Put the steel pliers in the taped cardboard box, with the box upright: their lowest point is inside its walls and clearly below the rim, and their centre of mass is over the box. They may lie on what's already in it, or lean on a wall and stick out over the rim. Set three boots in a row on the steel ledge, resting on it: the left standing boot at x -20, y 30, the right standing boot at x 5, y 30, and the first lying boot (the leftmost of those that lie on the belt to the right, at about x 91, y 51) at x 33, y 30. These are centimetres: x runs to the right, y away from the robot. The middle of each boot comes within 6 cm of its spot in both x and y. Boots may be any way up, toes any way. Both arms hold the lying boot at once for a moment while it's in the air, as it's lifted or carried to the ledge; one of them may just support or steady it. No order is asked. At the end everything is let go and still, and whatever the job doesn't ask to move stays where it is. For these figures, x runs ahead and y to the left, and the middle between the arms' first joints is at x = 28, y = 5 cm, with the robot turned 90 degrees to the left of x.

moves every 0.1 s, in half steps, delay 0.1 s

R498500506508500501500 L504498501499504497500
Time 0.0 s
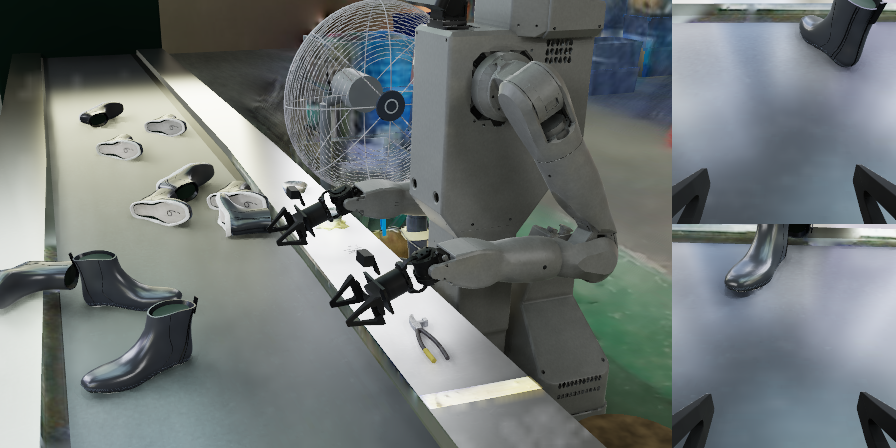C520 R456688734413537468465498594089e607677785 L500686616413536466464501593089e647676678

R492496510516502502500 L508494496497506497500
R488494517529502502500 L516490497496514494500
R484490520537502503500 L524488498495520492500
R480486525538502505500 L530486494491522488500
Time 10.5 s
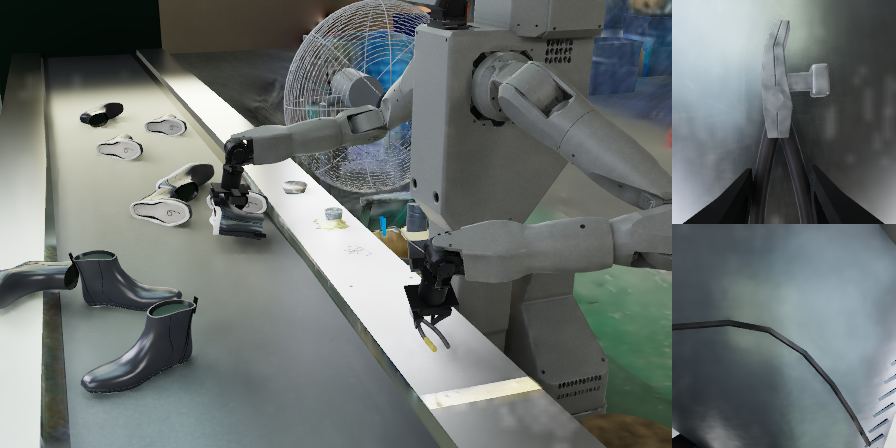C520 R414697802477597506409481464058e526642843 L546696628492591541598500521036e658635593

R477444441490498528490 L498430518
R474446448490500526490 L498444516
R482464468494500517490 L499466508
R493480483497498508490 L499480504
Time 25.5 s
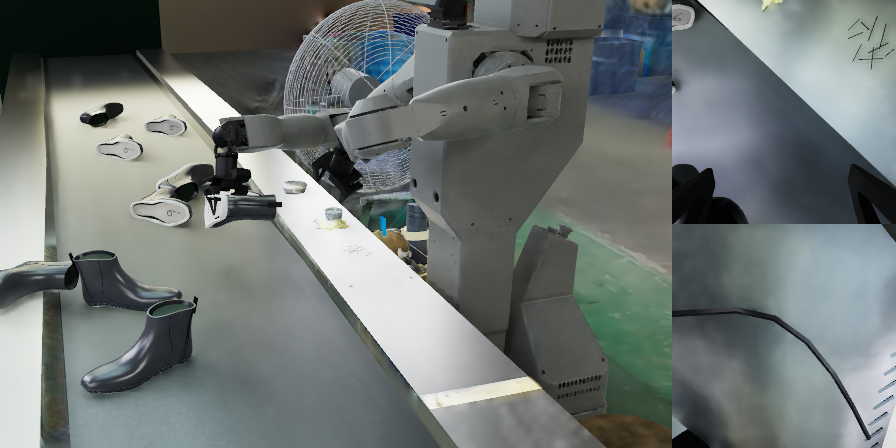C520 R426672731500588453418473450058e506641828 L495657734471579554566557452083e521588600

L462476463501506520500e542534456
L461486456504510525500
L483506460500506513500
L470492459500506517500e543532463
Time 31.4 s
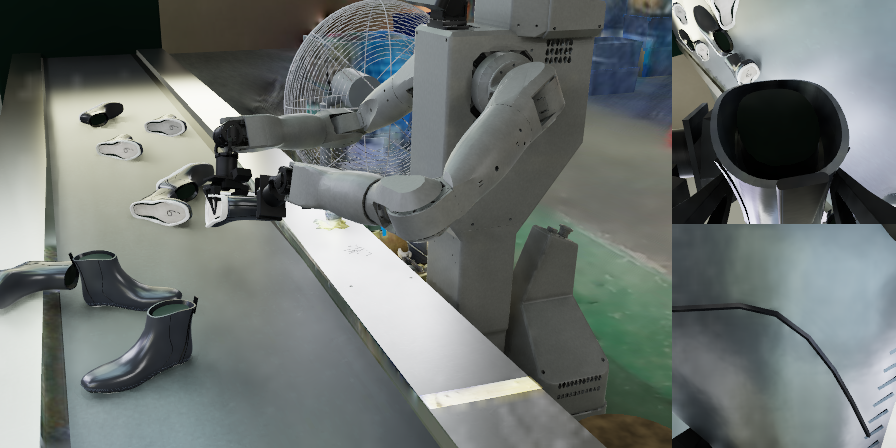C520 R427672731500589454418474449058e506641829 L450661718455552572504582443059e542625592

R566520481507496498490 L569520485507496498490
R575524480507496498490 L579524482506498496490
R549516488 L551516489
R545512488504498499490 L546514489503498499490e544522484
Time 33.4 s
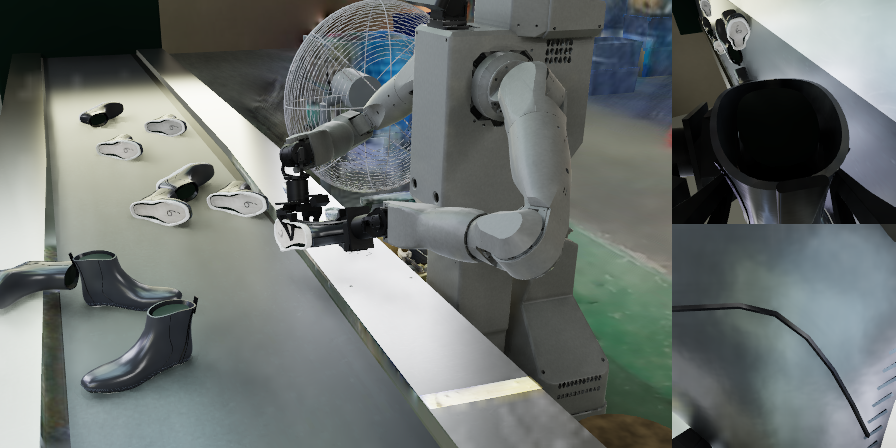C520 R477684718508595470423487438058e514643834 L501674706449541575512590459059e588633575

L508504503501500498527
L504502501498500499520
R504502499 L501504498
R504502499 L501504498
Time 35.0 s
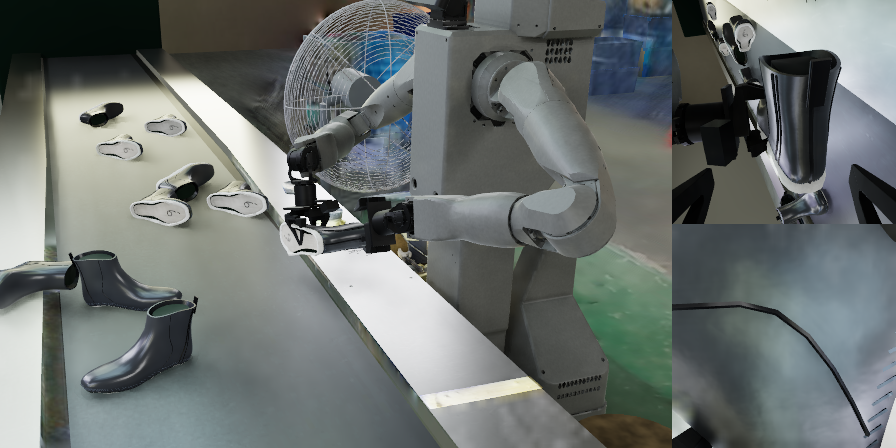C520 R482686717508596475427489433058e513643833 L513665691450541576512591460084e607619567

R530496477504486508490 L503484446
R549506477512480509490 L496478441
R541504481509484503490e470494478 L493484449
R546500472506482502490e465492474 L485492441
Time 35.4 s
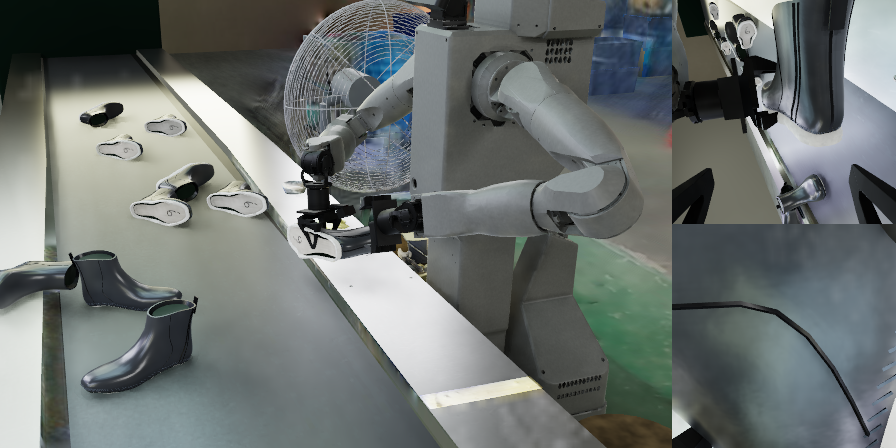C520 R492688714507598484437492423058e510645828 L515661679449541576512591459084e616609564

R537498475510480512490 L483488441
R521498484507488509490 L485490454
R544498473506484502490 L484494456
R552504474512478509490e455492454 L489492466
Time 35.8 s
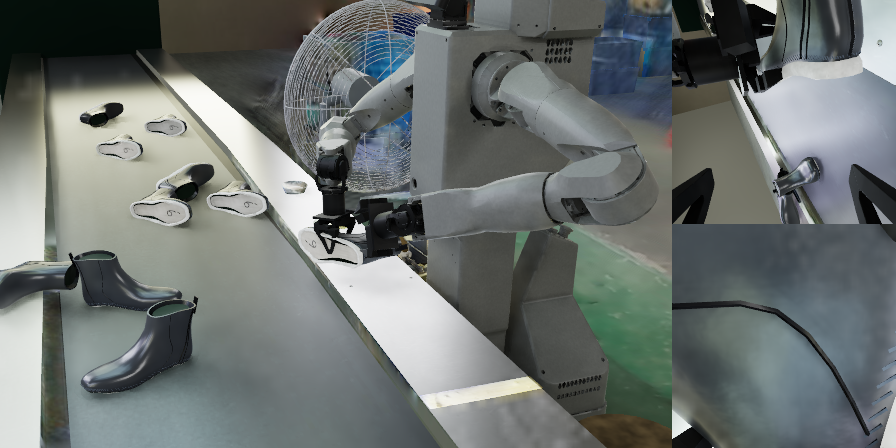C520 R499688711505599490446495416058e505645823 L513659670449542575513590459084e621603563

R539504480509484505490e453480466 L492492476
R533506478507486505490e455482465 L492496482
R518510481505488508490 L498498495
R520518480505488508490
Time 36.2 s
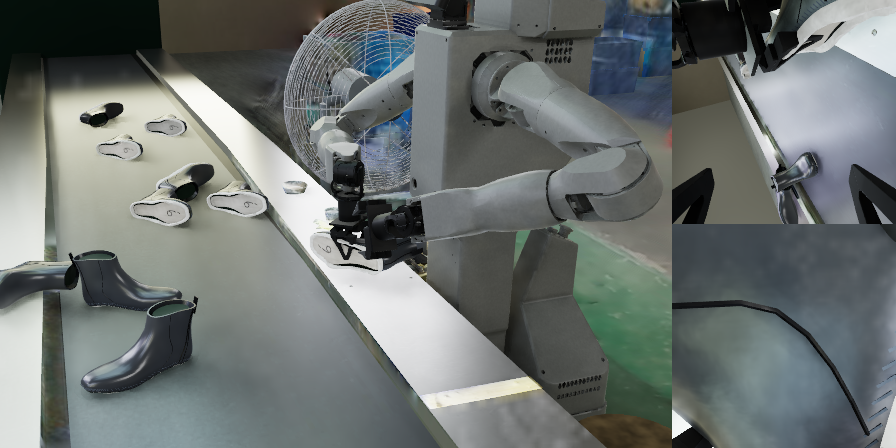C520 R509691708502600498456499410058e498643816 L512659666449542575513590459084e622602563

R528518487506490502490e474492467
R525516490506492500490e468482471 L498496499
R501502492
R484502490500500506490
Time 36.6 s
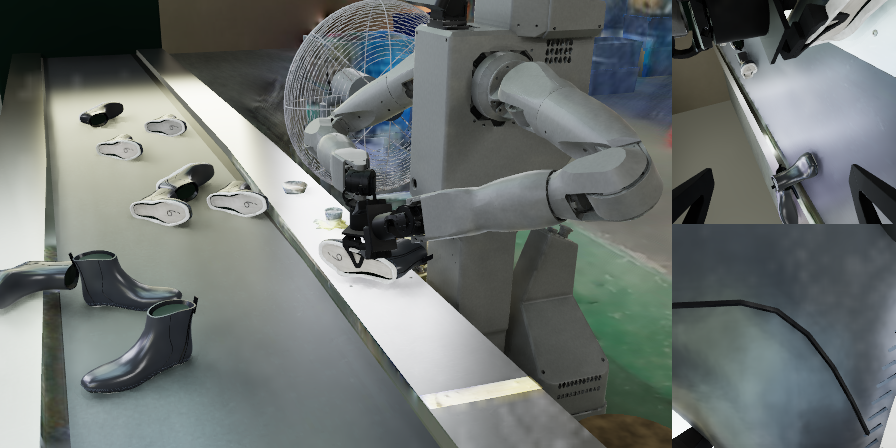C520 R515695706502600502463503407058e494643811 L511659666449542575513590459084e622602563

R492512497
R501518503e484482496
R502520501e480478497
R494512500
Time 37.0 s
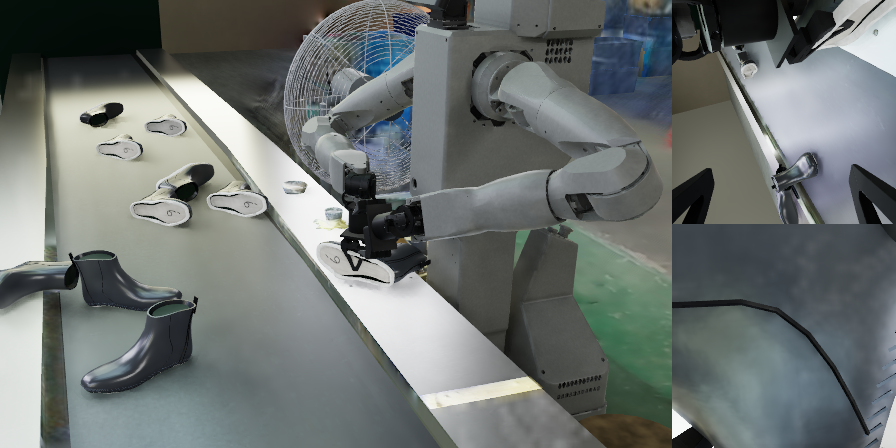C520 R514697705500600502463501407058e493642810 L511659666449542575513590459084e622602563

R486506497
R494508498
R499508502
R501506503500500500528e490490498
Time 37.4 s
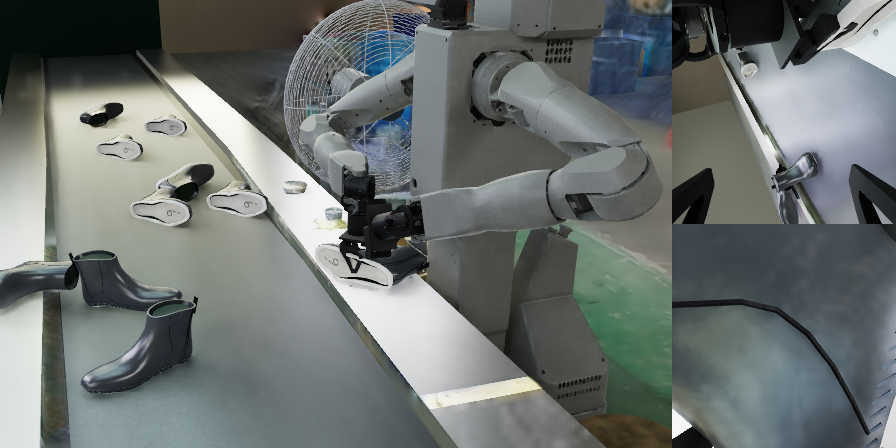C520 R513698705499600502463501407058e491640810 L511659666449542575513590459084e622602563

R502506501500500500528e490490498
R497500501502500501524
R493506502501500503505
R502508505
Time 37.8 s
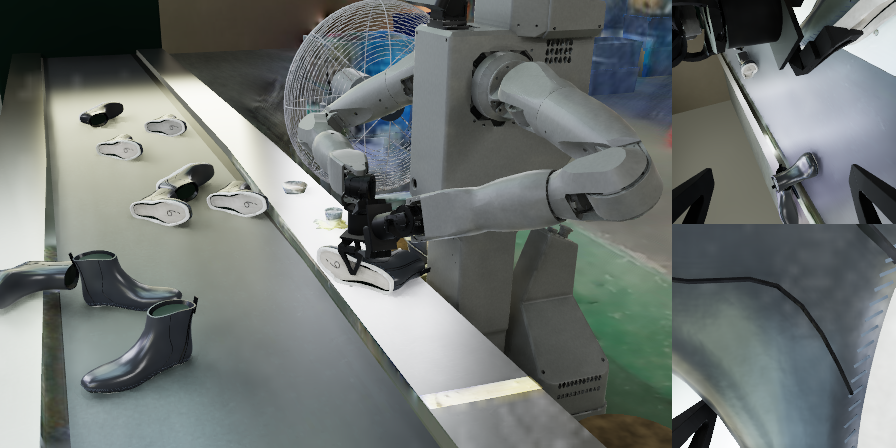C520 R513698704499600501463500407084e490639809 L511659666449542575513590459084e622602563

R501506504
R499504504
hold
hold
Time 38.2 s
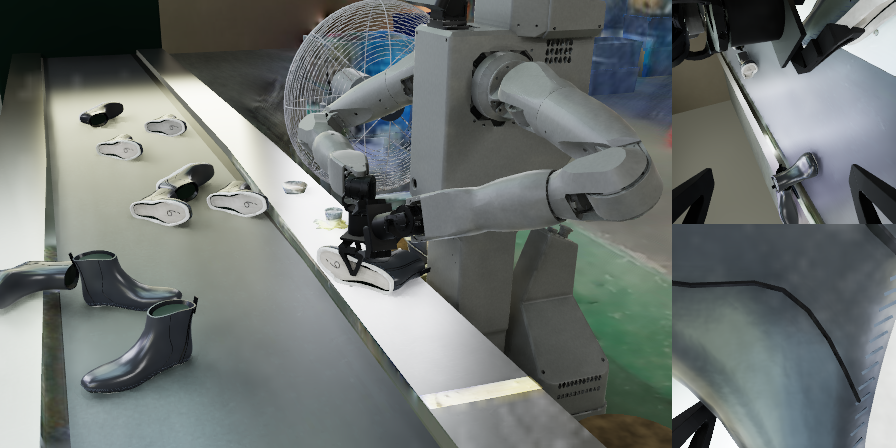C520 R514698705499600501463501407084e489638809 L511659666449542575513590459084e622602563

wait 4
R497476497 L495500496499500497500
R493452495 L488502493498502493500
R481434493 L478502490493502491500
R473426492 L472502490491500490500
R470428495499500504500e460442492 L471498492493502489500
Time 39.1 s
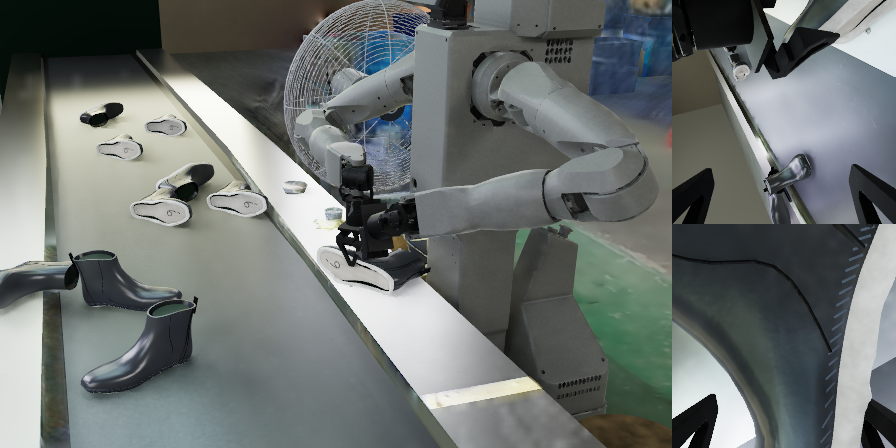C520 R512690704500600502463502407084e487635808 L509659664452546574518588456084e620602563

R480452497e462446493 L481500495496502492500
R459464496500498506500e466448494 L472502490493502491500
R435466491501496509500 L465504485489502483500
R424470494501496509500 L451500482487502483500
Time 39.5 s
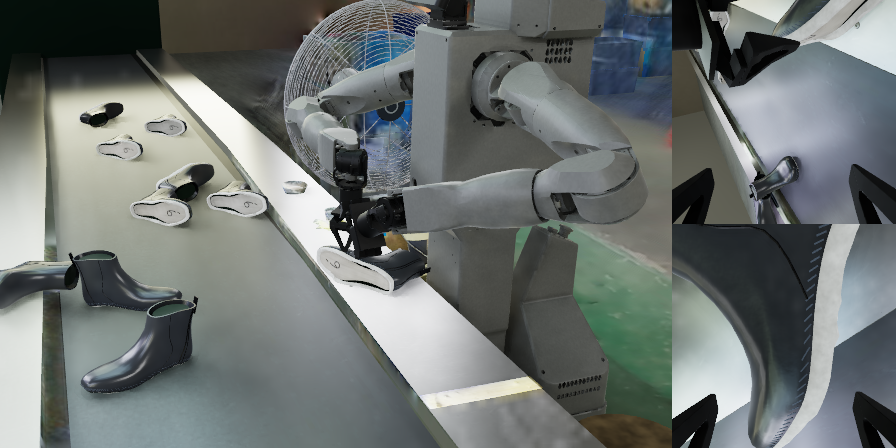C520 R506681703498600502465501406084e481626807 L505660662457554572525584452084e615604562

R446480495500498506500 L465494491493502491500
R450488497502498505500e481458500 L467498492493502491500
R440490495502496505500e478454496 L466504483489502483500
R416480491501494509500 L450504480486502480500
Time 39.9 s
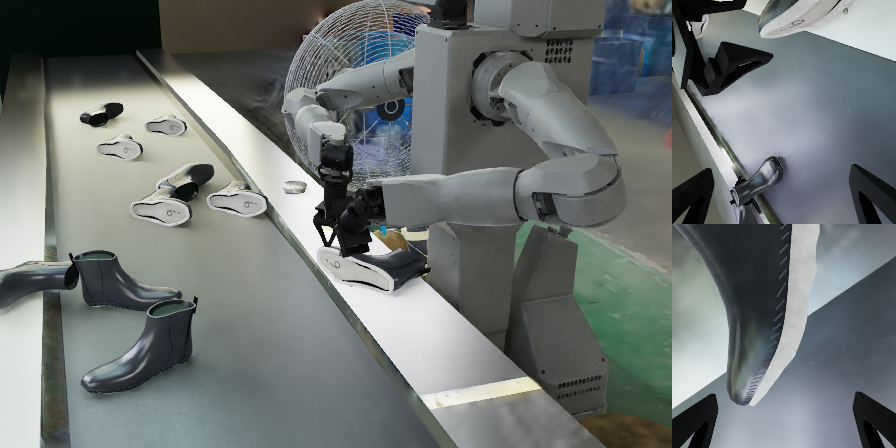C520 R496678703496600504467502406084e478620807 L498660659464563569533577446084e606606563

R407474486498496512500 L446496485487504483500
R422484493501496509500 L448496485489504483500
R425488494501496509500 L450498484487502483500e436518511
R425488494501496509500e487470495 L451500482486502484505e436518513
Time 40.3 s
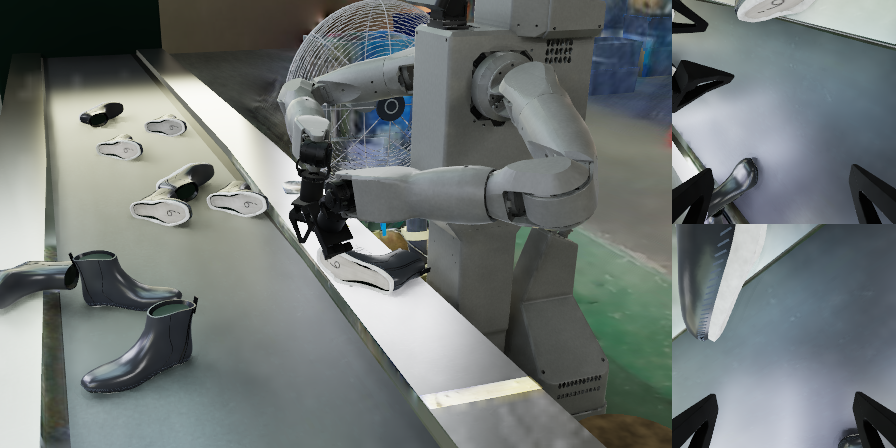C520 R480675701489599504471500404084e475614806 L488660654476574563542566438084e593607564

R424484492501496509500e486468493 L453502489489502483505
R422480493501496509500 L458510487488502481500
R422484491501496509505 L452502487486500486500
R425488490502494507505 L446494485486500491500
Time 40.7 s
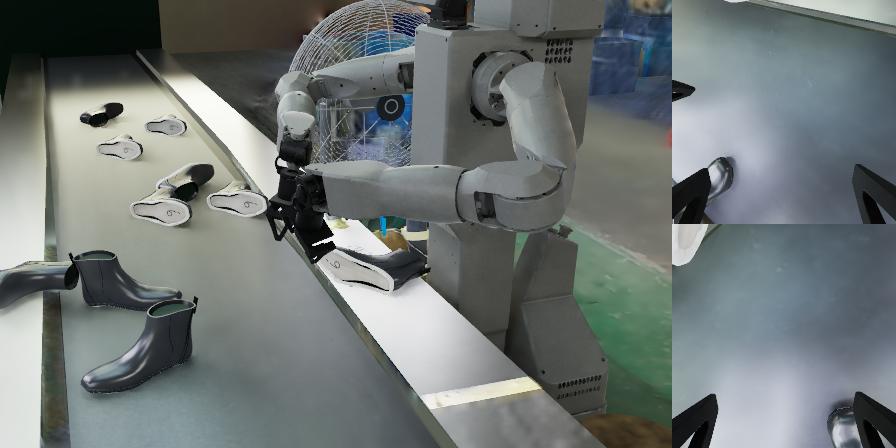C520 R465673700483598505473500404085e473609805 L480662651487582556550554432088e581609566

R426486488502494507500 L450498484487500489500
R426486488499496508500 L451504482487500489500
R425486490499496508500 L452502485486500491500
R427488491501494509500 L452500485486500493500
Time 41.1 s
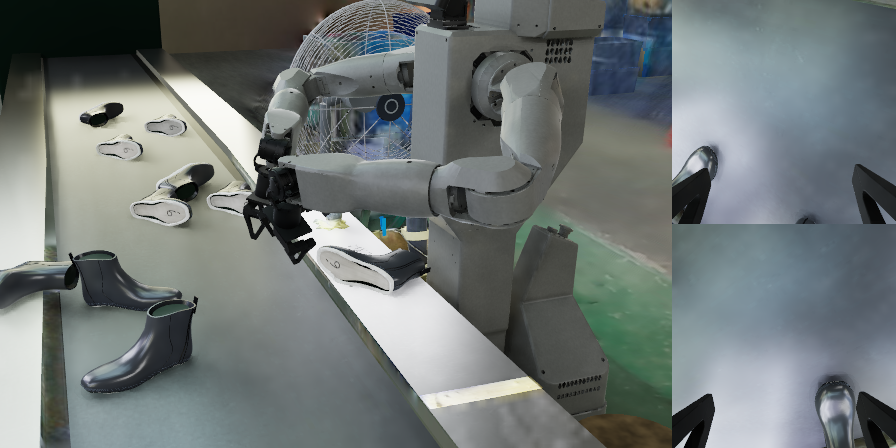C520 R450671699479598505477500403088e471607803 L470661646493588547554543428088e570609569

R425488490501494509500 L452500485486498493500
R426488488501494509500 L450502484485498495500e451506525
R427490491501496509500 L452502485485498495500e453508525
R428490489499496508500 L452504485486498497500
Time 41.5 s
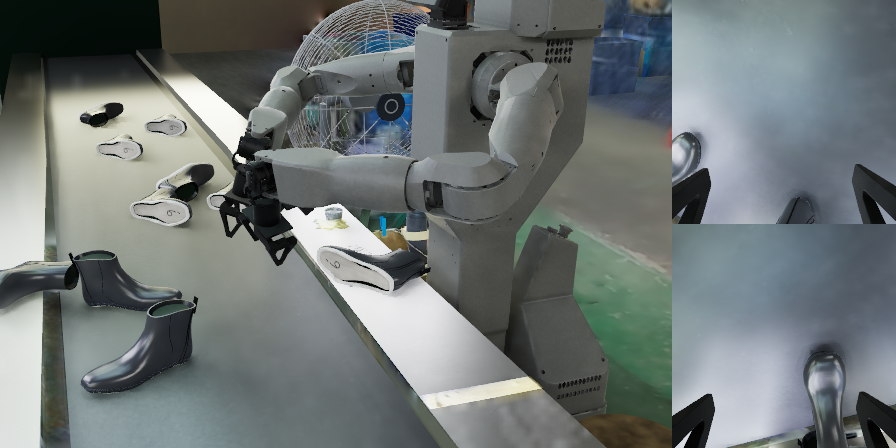C520 R435669697473596505481500402088e470605800 L461661642497592538556533424088e560608573

R428492489500494506500 L455508484484496498500
R427492491502494507500 L456506482484496498500
R427492491501496509500e496510477 L451498482483496500500
R428494489501496509500e496512475 L449500482482496502500
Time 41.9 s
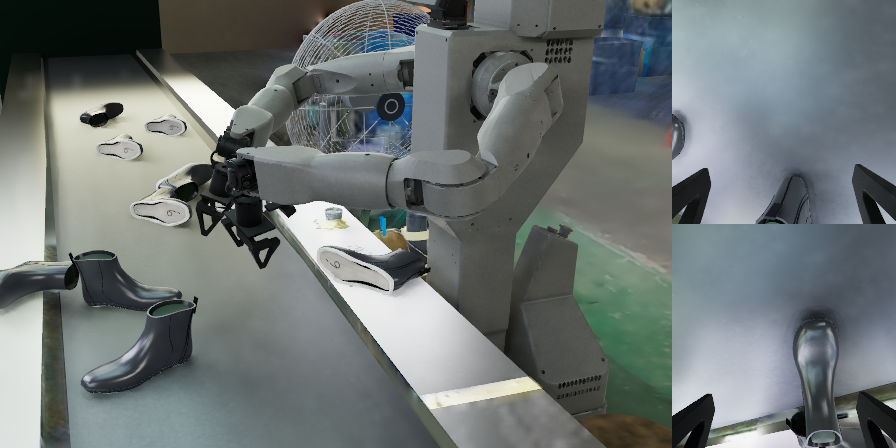C520 R422668696469595505484499401088e468604797 L453662639498596529558525422088e553608577

R432500488500496506500 L453500483484496503500
R435508491502494505500 L456504482483496505500
R431502492502494507500 L454504481482496504500
R431498490502494507500 L454502481482496504500
